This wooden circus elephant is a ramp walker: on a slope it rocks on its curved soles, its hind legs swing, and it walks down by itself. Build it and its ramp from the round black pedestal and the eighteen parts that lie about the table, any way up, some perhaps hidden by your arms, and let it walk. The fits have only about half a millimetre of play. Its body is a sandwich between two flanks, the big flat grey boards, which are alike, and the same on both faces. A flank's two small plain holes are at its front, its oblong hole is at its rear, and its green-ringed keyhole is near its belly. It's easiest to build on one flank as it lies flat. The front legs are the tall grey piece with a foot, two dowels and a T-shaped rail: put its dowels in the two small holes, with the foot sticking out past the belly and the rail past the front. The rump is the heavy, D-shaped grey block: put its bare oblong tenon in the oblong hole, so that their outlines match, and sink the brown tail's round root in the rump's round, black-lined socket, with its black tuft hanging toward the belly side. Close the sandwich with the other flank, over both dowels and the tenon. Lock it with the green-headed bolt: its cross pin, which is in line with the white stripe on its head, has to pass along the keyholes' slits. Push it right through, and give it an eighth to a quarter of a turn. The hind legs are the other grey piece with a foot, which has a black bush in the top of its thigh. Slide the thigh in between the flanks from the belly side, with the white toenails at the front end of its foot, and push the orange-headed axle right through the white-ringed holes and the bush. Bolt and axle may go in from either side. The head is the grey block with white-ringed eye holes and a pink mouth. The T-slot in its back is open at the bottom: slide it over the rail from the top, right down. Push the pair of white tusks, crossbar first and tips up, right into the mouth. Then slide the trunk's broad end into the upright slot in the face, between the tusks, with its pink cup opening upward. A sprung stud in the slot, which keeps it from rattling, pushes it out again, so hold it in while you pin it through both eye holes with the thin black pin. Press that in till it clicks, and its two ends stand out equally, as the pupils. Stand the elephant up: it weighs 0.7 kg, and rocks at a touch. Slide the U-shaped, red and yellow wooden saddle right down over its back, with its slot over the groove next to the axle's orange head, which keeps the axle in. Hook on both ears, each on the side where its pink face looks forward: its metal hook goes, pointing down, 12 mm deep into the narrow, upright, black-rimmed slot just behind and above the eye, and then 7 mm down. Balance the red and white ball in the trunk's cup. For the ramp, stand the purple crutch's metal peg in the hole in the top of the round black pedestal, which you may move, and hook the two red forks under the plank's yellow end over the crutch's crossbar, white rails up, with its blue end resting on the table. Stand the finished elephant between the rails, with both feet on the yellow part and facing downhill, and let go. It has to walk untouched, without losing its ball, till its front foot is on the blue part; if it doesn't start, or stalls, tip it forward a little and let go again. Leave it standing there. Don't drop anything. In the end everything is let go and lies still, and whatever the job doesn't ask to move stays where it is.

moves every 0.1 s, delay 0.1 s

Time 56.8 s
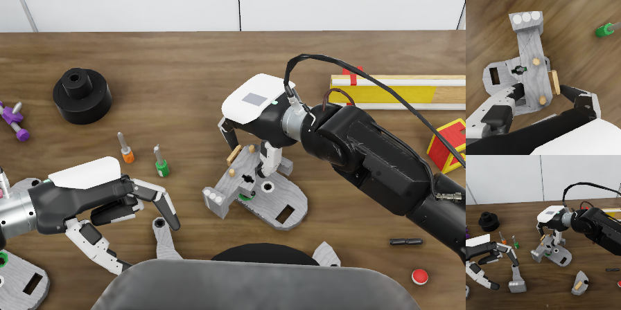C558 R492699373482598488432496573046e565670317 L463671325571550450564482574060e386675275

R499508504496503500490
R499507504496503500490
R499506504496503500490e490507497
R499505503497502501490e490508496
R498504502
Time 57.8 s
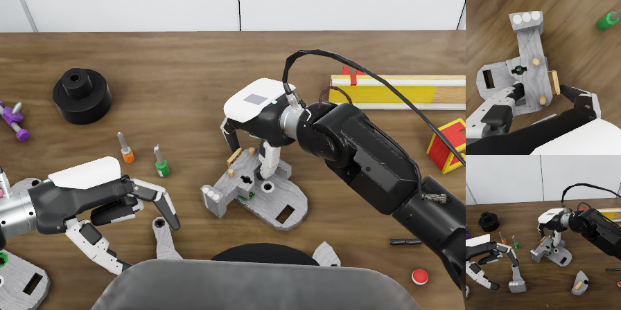C558 R492705374482597482435502576046e561672316 L463671325571550450564482574060e386675275

R499498501
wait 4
R500503500501502501490
R500506500502504502490
R499506499501503501490
R499507498
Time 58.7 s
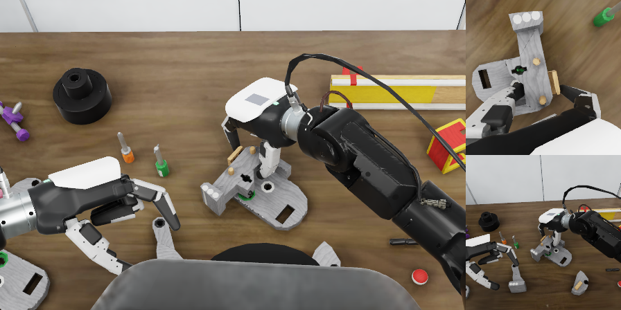C558 R492706375480597485438500578046e561674315 L463671325571550450564482574060e386675275

R499507498e494508494
R500505499e494508494
R499504497
R500502498
R500502498
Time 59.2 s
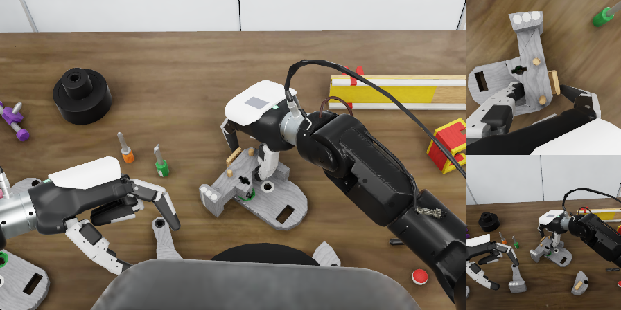C558 R492707375479597486438498578046e560676313 L463671325571550450564482574060e386675275

R500502498
R500502498
R500502498
R500502499
R500502499
hold
R502502498
R503502498498500500490
R502501498
R501501498
R500498501
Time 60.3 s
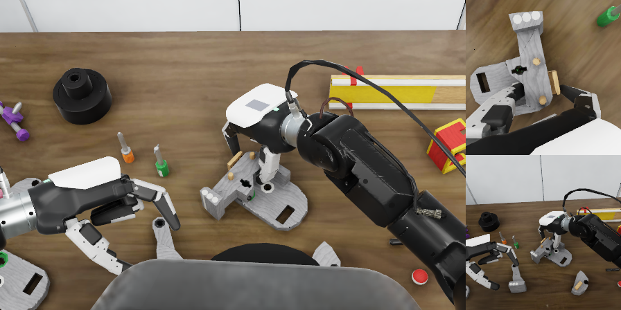C558 R492708374480597484438500578046e559677313 L463671325571550450564482574060e386675275

R502498504
R499498502e495504498
R496498500e492505497
R497498501
R499498502
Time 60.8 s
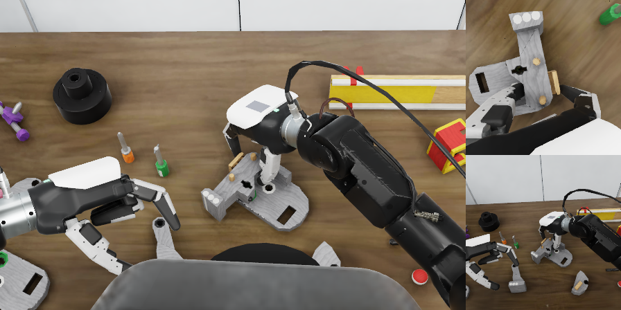C558 R492709374481597483438501578046e558678312 L463671325571550450564482574060e386675275

R501498503
R501497503
R501497503
R500497503
R500497503
R500497502
R500498502
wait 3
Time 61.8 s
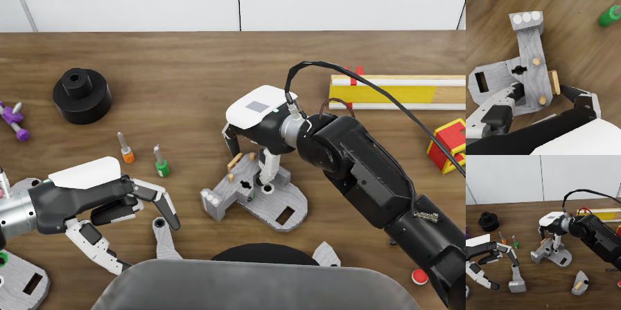C558 R492709374480597483438501578046e558678312 L463671325571550450564482574060e386675275

hold
R499502500
R499505499
R499506498501500500490
R500506498
R499505497
R500503498
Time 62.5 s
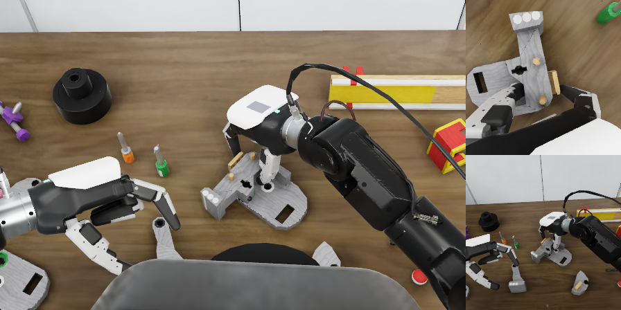C558 R492709375479597485438499579046e558679311 L463671325571550450564482574060e386675275

R500502498
R499502498
R500503498
R500502498
R500502499
R500502499
R500502499
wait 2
R499501499500500500523
R500501499500500500523
R500501499499500500511
R500499501500500500505
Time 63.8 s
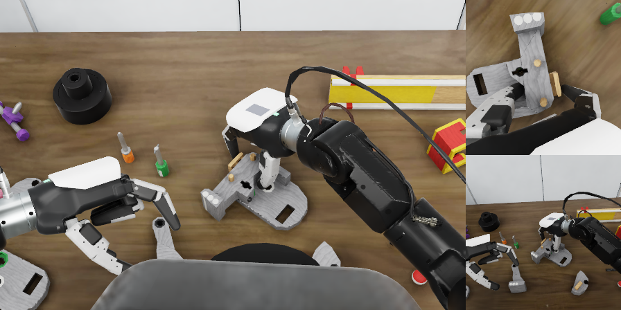C558 R492710374480597484438500578053e558679311 L463671325571550450564482574060e386675275

R500498501
R500498501
hold
R503486503
R506472505
R504476505
R504485507
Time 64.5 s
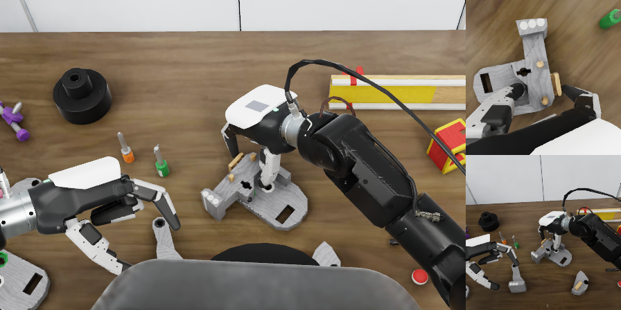C558 R493704375480597484437500578054e559677312 L463671325571550450564482574060e386675275

R502496502
hold
hold
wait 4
R513494503 L512506503502501503528
R527489506 L524513505504502506528
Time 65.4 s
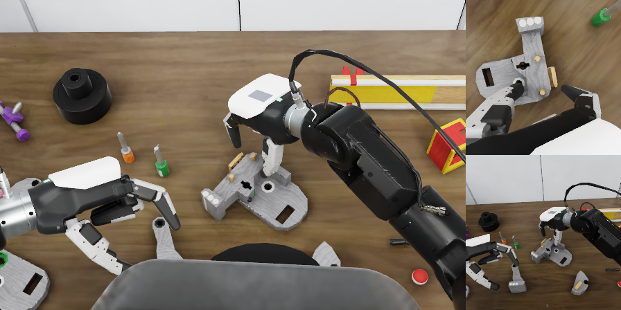C558 R494703375479596484437500578054e561676313 L464672326570551451565483574071e387675276

R538486510 L532515505505504508516
R526489510 L523508502503503504500
R525489509 L523508503503503504500
R528487507 L527513506504502507500
R535485509 L534515506504503508500
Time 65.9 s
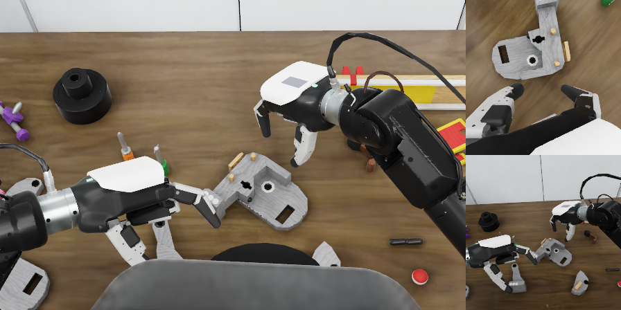C558 R507698377479596483437500578054e569672313 L475679328562563453569486571085e393677283

R526488509 L524507502503503504500
R525488508 L524507503503504504500
R528487507 L526513506504503507500
R536486509 L533515506504503508500
R527490509 L523509502502503505500
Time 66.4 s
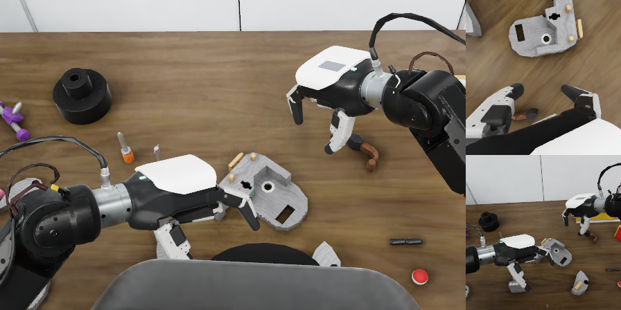C558 R521692380479596484437500578054e578667313 L487685330552573455574488567085e401679292

R526490508 L524509502502503505500
R529488507e521481501 L526513506504503507500
R535485509500500500500e525476501 L533516505504504508500
R528489510 L523510502502503505500e526508511
R513495506 L524511502502503506500e529509510
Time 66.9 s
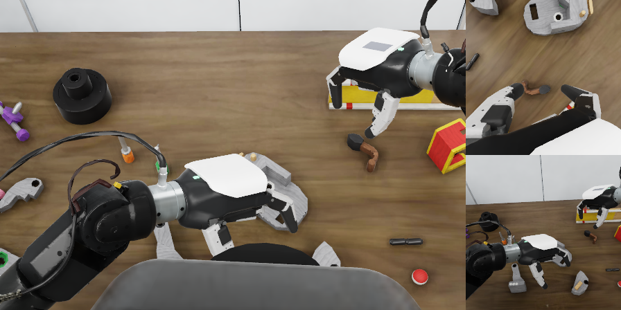C558 R536687383479596484439500579054e586661313 L499691331542580457578492562085e411680300

L526512505503502506500
L529512503503503506500
R498500500 L523509502502503505500
Re504494501 L517510500501502504500
Re505493501 L513511500501501503500e519508498
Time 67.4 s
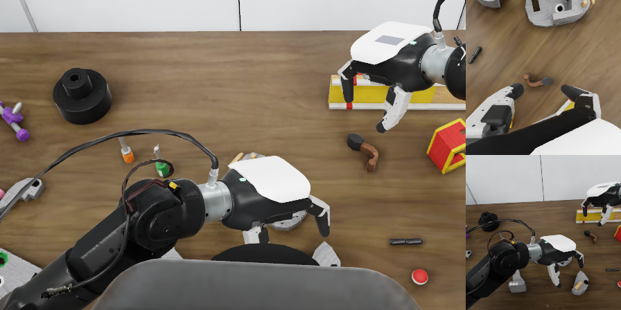C558 R535687383479596484438500579054e588660313 L508696333535585460580495559085e421682303

L510511499e518510495
R502499501 L509508497500500501500
L507507499
L506507499500500502500
L506508499
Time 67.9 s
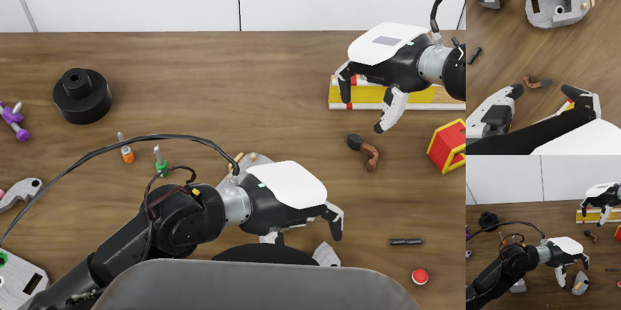C558 R535687383479596484438500578054e589658313 L512700333531587462581496559085e427684303

L506507499500500502500e512506496
Re504494501 L505506500e512507495
Re504494501 L504503499
hold
hold
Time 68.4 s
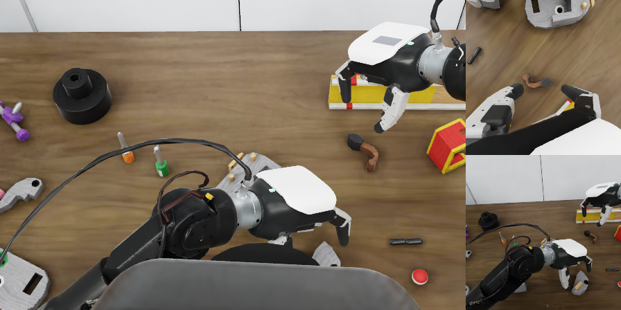C558 R535687383479596484438500578054e590657313 L514702332530587462581497558085e430686302

hold
hold
hold
hold
hold
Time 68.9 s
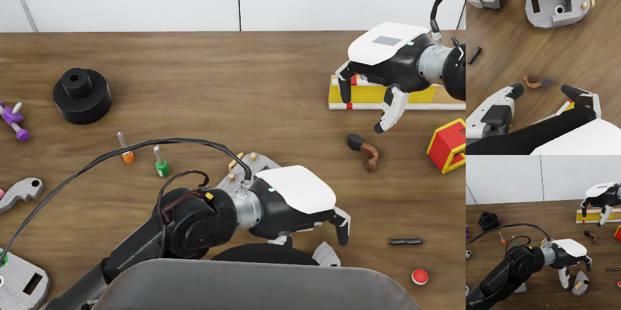C558 R535687383479596484438500578054e590657313 L514702332530588462581498559085e430686301

L501504497
L502508495
L503510494
L504509494
L503506496
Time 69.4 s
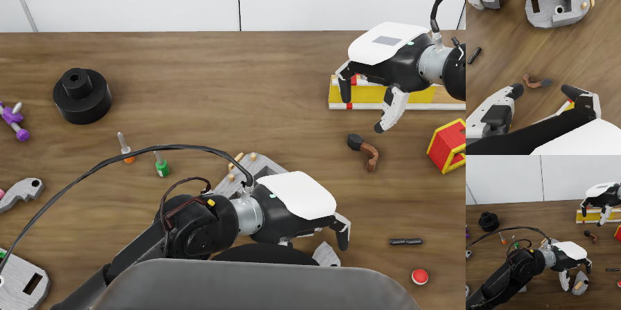C558 R535687383479596484438500578054e590657313 L514705331530588462581498559085e431688299

L503505496500501500500
L503506496e506506492
L503507496e507508491
L503505496
L501502498499500499485
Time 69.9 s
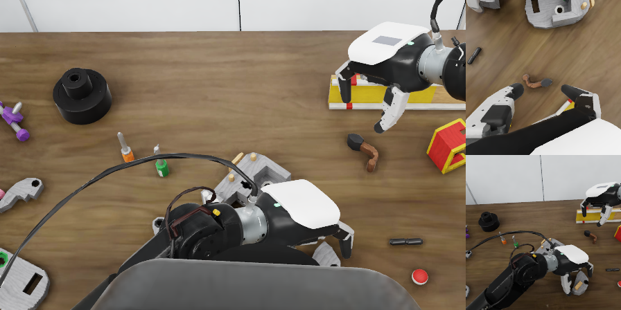C558 R535687383479596484438500578054e590657313 L516707330529588462581498558085e432690297

L501500500499500499485
L501499500500500499494
hold
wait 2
L500500500500500500490
L501500500500500500490
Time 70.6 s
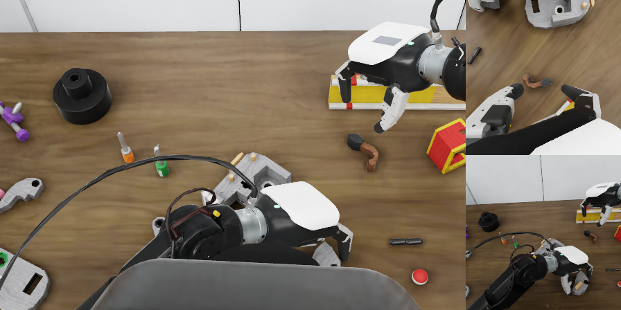C558 R535687383479596484438500578054e590657313 L515708330529588462581499558075e432690296

hold
hold
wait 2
L500500500500500500486
L500500500500500500486
L500500500500500500488
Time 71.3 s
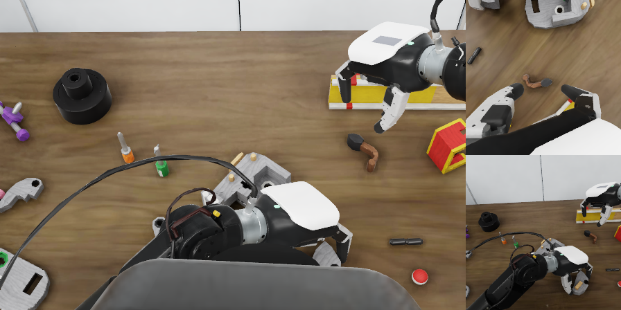C558 R535687383479596484438500578054e590657313 L515708330529588462581499558069e432690297

L500500500500500500488
L500500499500500500488
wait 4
L500486502
L499473504
L496474520501498499490
L492482535503497499490
L488491542502495500490
